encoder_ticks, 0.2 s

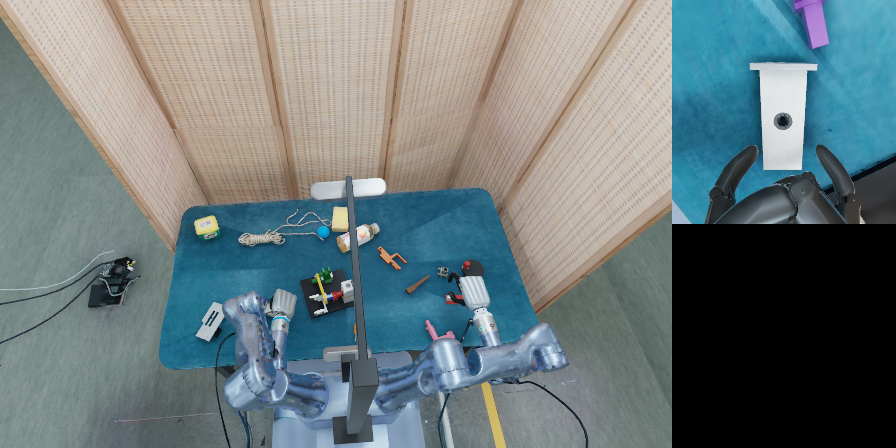R joints 8 -67 -2 -92 -89 91 2, 320 -365 194, 36 72 -60, 86 0 52, 29, tips -31 99 112, -51 120 134, -52 87 95, -55 85 65, -70 83 53. L joints -67 -106 23 -106 15 107 51, 332 219 40, 1 1 -100, 95 -32 1, 51, tips 25 94 124, 45 132 141, 38 76 82, 48 74 63, 62 70 51. Camera -181 36 1406, 54 -2 -84, -6 -100 -1
2136,1280,2021,1006,1030,3080,2071,29,-31,99,112,-51,120,134,-52,87,95,-55,85,65,-70,83,53,1282,840,2304,841,2214,3267,2628,51,25,94,124,45,132,141,38,76,82,48,74,63,62,70,51

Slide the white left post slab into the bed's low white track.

2136,1280,2021,1006,1030,3081,2072,35,-31,99,111,-51,120,134,-52,87,95,-55,85,65,-70,83,53,1290,829,2308,863,2215,3255,2624,58,24,95,123,45,132,141,38,76,82,48,74,63,62,70,51
